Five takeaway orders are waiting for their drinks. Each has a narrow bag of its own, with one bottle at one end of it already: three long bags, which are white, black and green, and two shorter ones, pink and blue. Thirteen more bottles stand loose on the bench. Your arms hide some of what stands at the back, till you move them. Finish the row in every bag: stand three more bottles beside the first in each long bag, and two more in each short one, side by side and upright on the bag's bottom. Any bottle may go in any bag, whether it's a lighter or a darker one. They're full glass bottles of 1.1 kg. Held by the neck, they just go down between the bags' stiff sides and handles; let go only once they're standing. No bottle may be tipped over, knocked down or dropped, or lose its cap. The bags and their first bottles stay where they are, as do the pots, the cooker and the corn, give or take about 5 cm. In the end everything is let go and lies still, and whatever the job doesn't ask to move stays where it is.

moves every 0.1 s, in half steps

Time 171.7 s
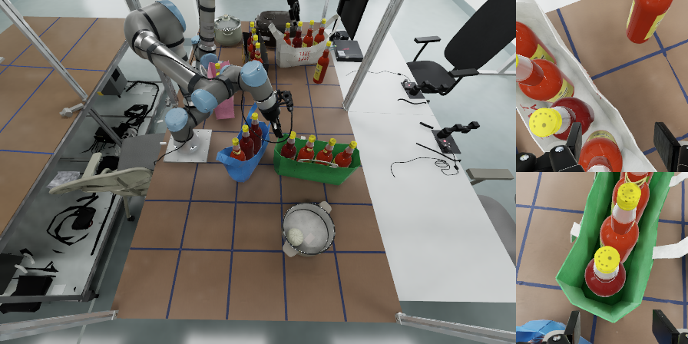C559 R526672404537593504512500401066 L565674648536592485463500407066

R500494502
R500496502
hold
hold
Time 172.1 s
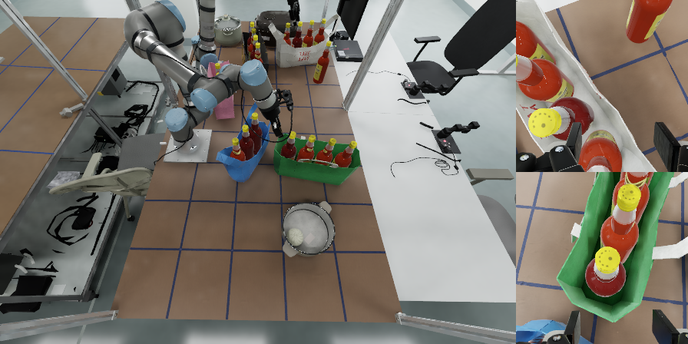C559 R526672404537593504512500401066 L565674649535592485463499407066

hold
L510498496
L545492477500504500500
L593486448500506500500
L646482410500510500500
L687484369500512500500
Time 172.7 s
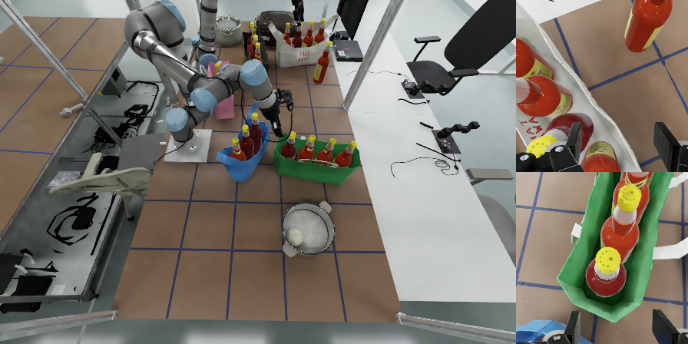C559 R526672404537593505512500401066 L574673644535592485461499408066

L712490330500514500500
L668496356500512500500
L664504336500512500500
L648512328500512498500
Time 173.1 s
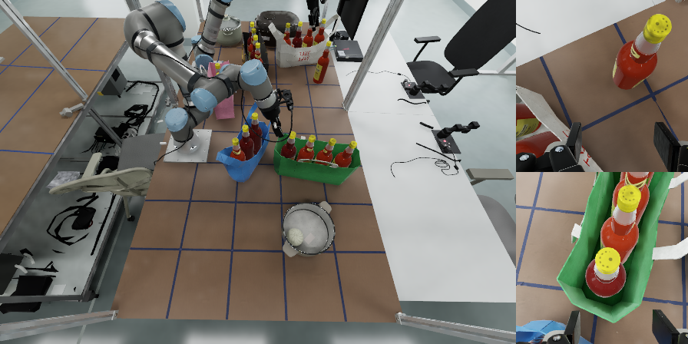C559 R526672404537593504512500401066 L596672626534592483456499410066

L634516326500510498500
L606516351500508498500
L571512394
L540508433
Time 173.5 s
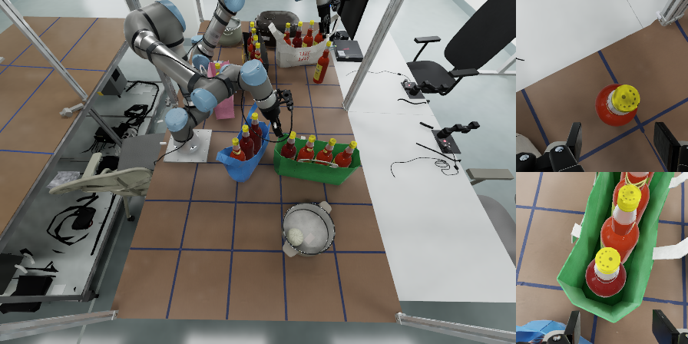C559 R526672404537593505512500401066 L610674608534592482453500412066

L521504463
L510502482
L506500490
L502500494
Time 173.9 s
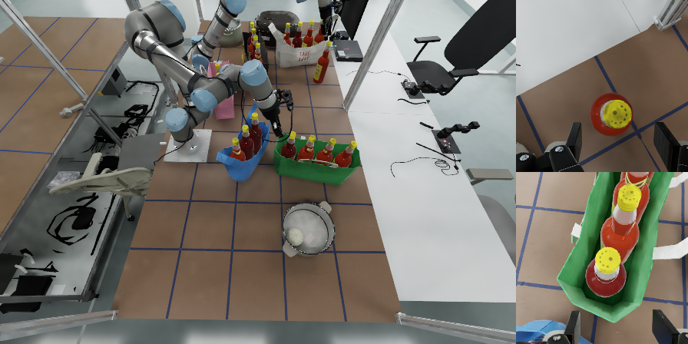C559 R526672404537593505512500401066 L612675605534592481452500412066

L502498496
hold
hold
hold
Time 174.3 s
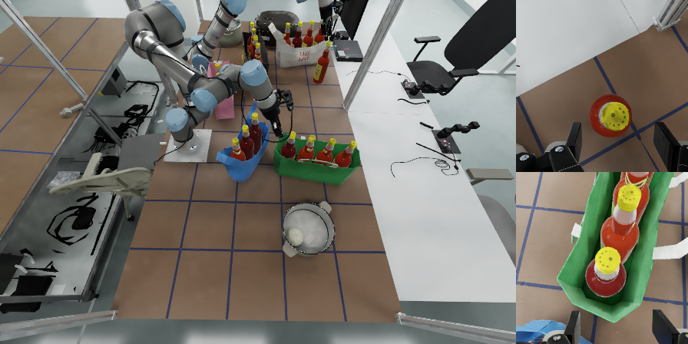C559 R526672404537593505512500401066 L612675605534592481452500412066

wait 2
L500512500
L504524498
L506536498
L506544496
L508550496
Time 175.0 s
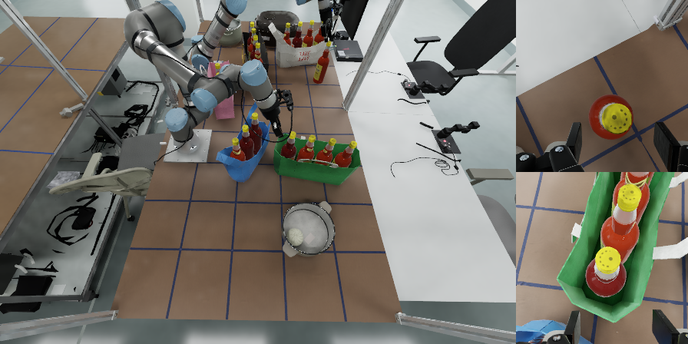C559 R526672404537593505512500401066 L612678605534592481452500412066

L506544496
L506546496
L508546496
L508548496
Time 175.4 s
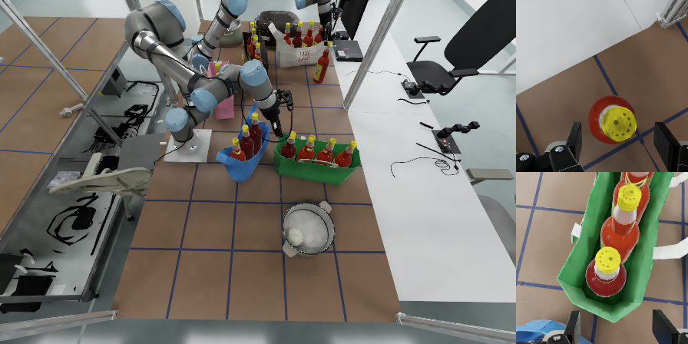C559 R526672404537593505512500401066 L613683604534592481452500412066

L508550494
L508552494
L508552494
L506542496
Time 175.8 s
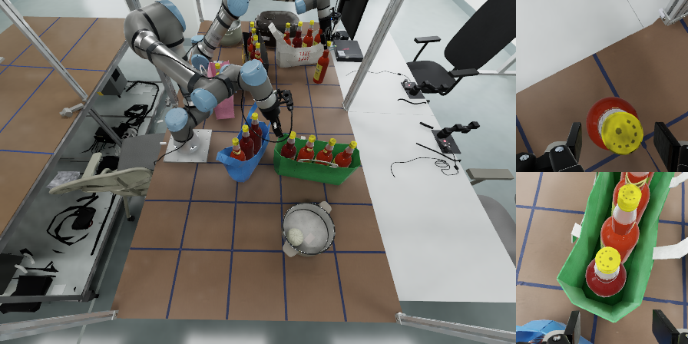C559 R526672404537593505512500401066 L614688604534592481452500412066

L506542496
L506542496
L506538496
L504532496
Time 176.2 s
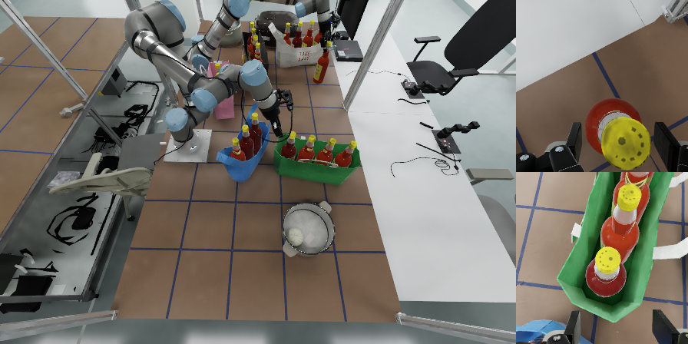C559 R526672404537593505512500401066 L615693603534592481452500412066

L504526498
L502518498500500500460
L500512498500500500460
L500508498500500500460
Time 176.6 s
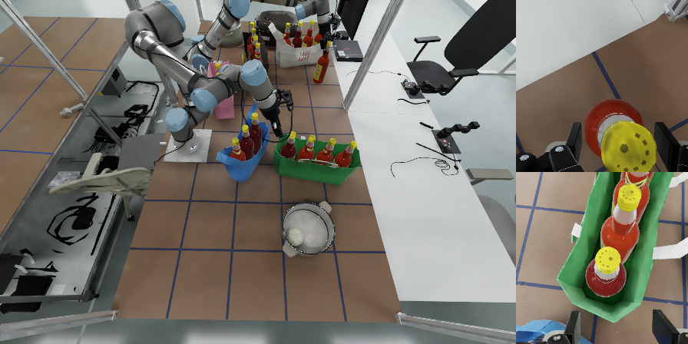C559 R526672404537593505512500401066 L615695603534592481452500412061

L500506500
L500506500500500502460
L500504500500500502460
L500504500500500502462
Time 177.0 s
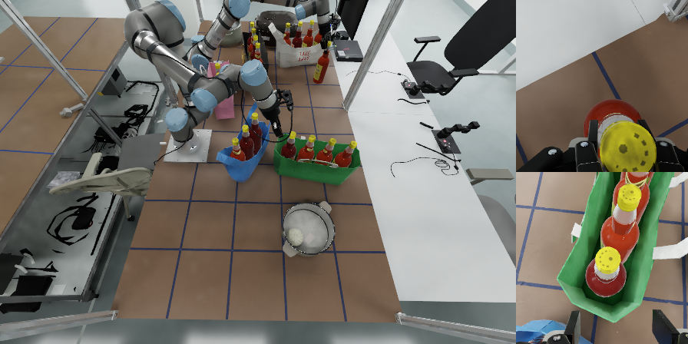C559 R526672404537593505512500401066 L616695603534592481452500412037

L498504500500500502463
L498504500500500500463
L498504500
L498504500
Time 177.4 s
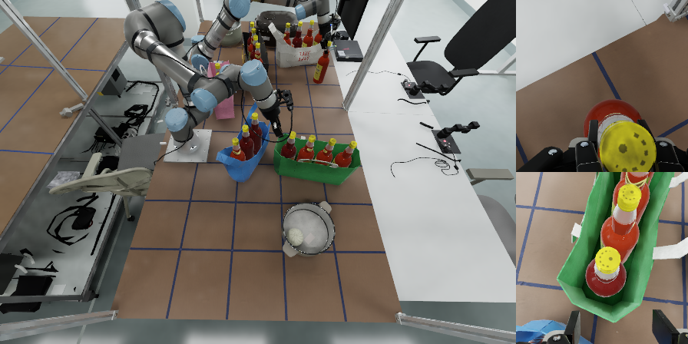C559 R526672404537593505512500401066 L616695603535592481452500412037

L498504500
L498504500
L496490498500504502490
L492476498500506502490
